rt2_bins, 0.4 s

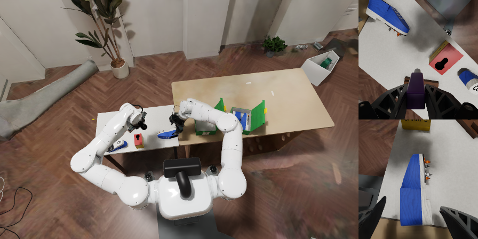R 466 37 89, -12 44 -89, 98 19 -4, 75. L 458 241 211, 22 1 -98, -68 71 -15, 20. Camera -127 11 1316, 48 -2 -88, -8 -100 -2

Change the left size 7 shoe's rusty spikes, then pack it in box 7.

0 127 131 125 128 128 132 10 128 128 128 127 128 128 255
